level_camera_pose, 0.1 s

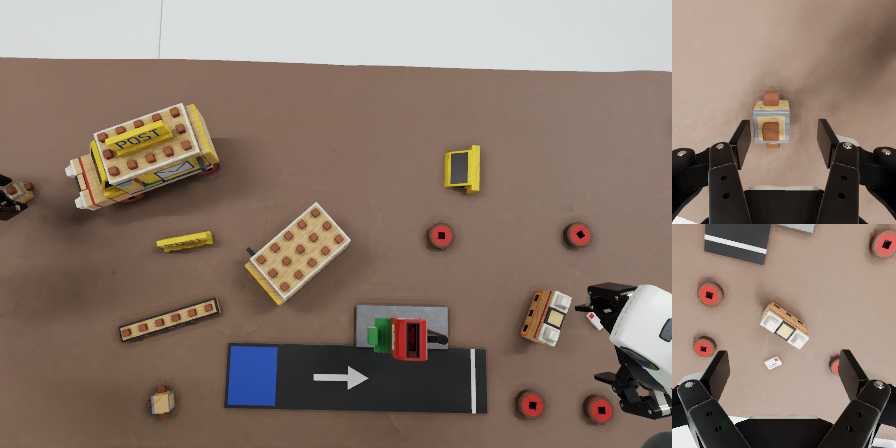R 353 587 -65, 0 100 1, -19 -1 98, 87. L -609 838 185, 0 100 -1, 56 -1 -83, 61. Camera 878, 2 99 15, 100 -2 0
R588647234500600501481499598087 L348710296500600499556499417061

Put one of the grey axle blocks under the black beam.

R588647234500600501481499598088 L347713298500600499556500417062
